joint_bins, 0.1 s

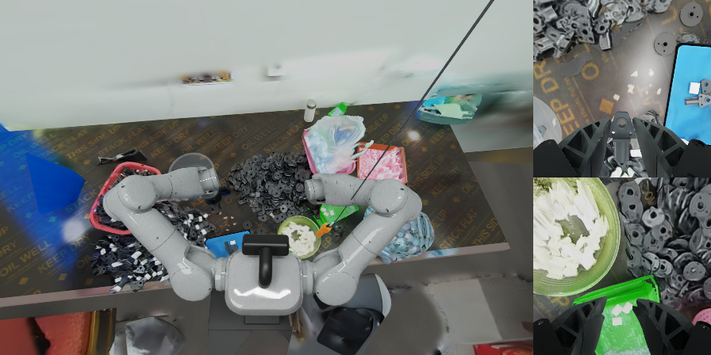R joints -134 55 111 -121 53 27 30, 344 -205 141, 8 -2 -100, 97 22 7, 33. L joints 131 53 -106 -117 -82 34 -20, 343 220 139, 3 -5 -100, -94 -33 -1, 23. Camera -134 3 1358, 46 0 -89, 3 -100 2

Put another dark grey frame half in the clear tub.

125 142 139 122 118 121 129 108 132 129 124 146 140 129 115 0
